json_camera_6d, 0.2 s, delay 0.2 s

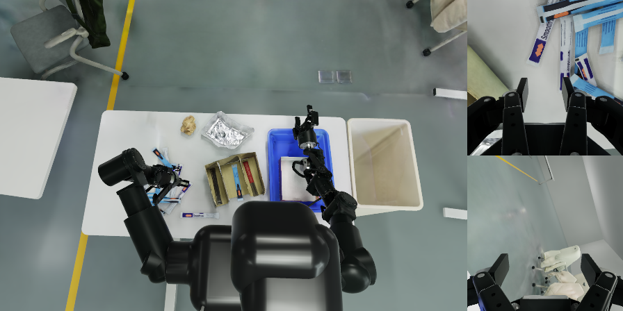R 292 -186 1255, -2 -90 43, 36 -41 -84, 87. L -235 111 1252, 7 17 98, -97 -23 10, 43. Camera 1351, 0 -30 -95
{"right": {"position": [0.292, -0.186, 1.255], "rotation": [-0.934, -0.138, -0.330, 0.357, -0.408, -0.840], "gripper": 0.087}, "left": {"position": [-0.235, 0.111, 1.252], "rotation": [-0.248, 0.958, -0.147, -0.967, -0.234, 0.104], "gripper": 0.043}}

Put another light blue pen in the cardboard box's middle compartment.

{"right": {"position": [0.292, -0.186, 1.255], "rotation": [-0.934, -0.138, -0.330, 0.357, -0.408, -0.840], "gripper": 0.087}, "left": {"position": [-0.266, 0.070, 1.272], "rotation": [0.256, 0.962, -0.097, -0.963, 0.246, -0.107], "gripper": 0.043}}
